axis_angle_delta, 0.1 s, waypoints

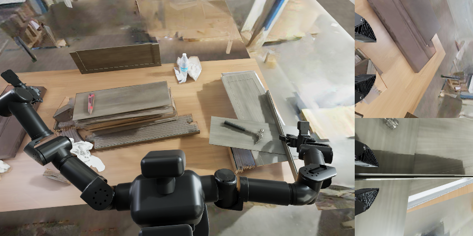R 349 -747 188, 66 -6 -74, -9 -100 0, 36. L 583 729 485, 54 54 -64, 71 -70 0, 55. Camera -175 -42 1289, 55 -3 -83, -8 -100 -2

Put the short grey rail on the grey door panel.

right position: -1.5 0.2 2.3; rotation: -0.27 -0.05 0.96 0.3; gripper: 3.7
left position: 0.0 0.0 0.0; rotation: 0.12 -0.29 0.95 0.2; gripper: 5.5
